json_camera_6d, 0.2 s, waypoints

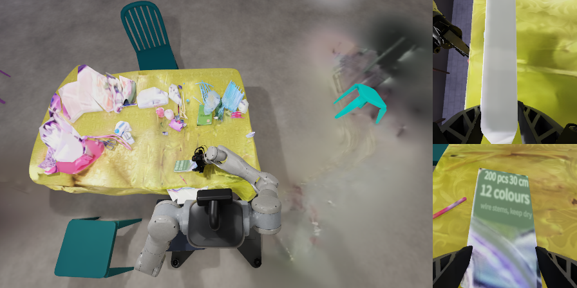R -146 136 1287, -63 32 71, -7 -93 37, 64. L -262 370 1300, 30 -89 34, 2 37 93, 26. Camera 1275, -2 -37 -93
{"right": {"position": [-0.146, 0.136, 1.287], "rotation": [-0.774, -0.184, -0.606, -0.065, -0.929, 0.365], "gripper": 0.064}, "left": {"position": [-0.262, 0.370, 1.300], "rotation": [0.955, 0.267, -0.128, 0.023, 0.366, 0.930], "gripper": 0.026}}

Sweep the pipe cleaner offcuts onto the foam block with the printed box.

{"right": {"position": [-0.146, 0.138, 1.288], "rotation": [-0.775, -0.184, -0.605, -0.064, -0.929, 0.364], "gripper": 0.024}, "left": {"position": [-0.263, 0.370, 1.299], "rotation": [0.956, 0.264, -0.128, 0.023, 0.365, 0.931], "gripper": 0.000}}
